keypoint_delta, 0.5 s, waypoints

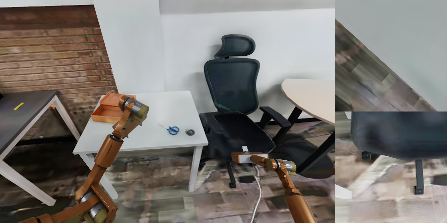R 429 787 522, 0 74 67, 100 -1 1, 84. L -189 554 521, -11 92 38, 67 -22 71, 84. Base. Camera 714, -1 64 77, 100 2 0

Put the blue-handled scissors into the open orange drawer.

R501501499499500500499500500 L500499501501502498499501499 B524499475
